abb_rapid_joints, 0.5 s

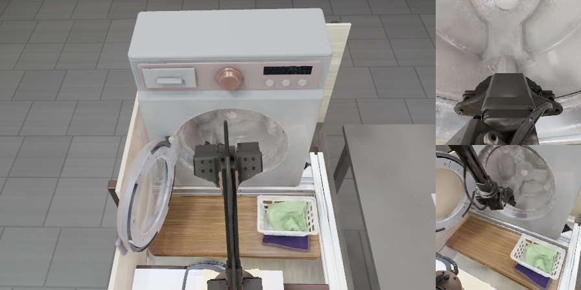R joints 4 24 41 -19 -42 47, 387 59 136, 86 26 -44, -3 -84 -55, 34. Camera -201 -1 927, 60 5 -80, 3 -100 -4
MoveAbsJ [3.7,24.3,41.4,-19.2,-42.0,47.5], vmax, fine, tool0;
g_MoveTo 33.6;

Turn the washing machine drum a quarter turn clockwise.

MoveAbsJ [4.4,24.0,41.7,-21.6,-44.7,55.4], vmax, fine, tool0;
g_MoveTo 48.6;
